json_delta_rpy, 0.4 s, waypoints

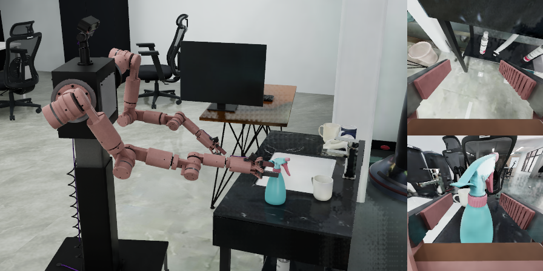R 800 -216 133, 99 -1 -12, -1 -100 0, 81. L 574 439 -93, 73 0 -68, 0 -100 0, 81. Base. Camera 647 -1944 902, -7 94 -34, 100 8 0

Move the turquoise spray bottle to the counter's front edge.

{"right": {"position": {"x": 1.8, "y": 0.2, "z": 1.0}, "rotation": {"roll": -0.4, "pitch": 0.0, "yaw": 0.2}, "grip": 0.95}, "left": {"position": {"x": 0.5, "y": 0.0, "z": 0.2}, "rotation": {"roll": 0.1, "pitch": 0.0, "yaw": 0.0}}}
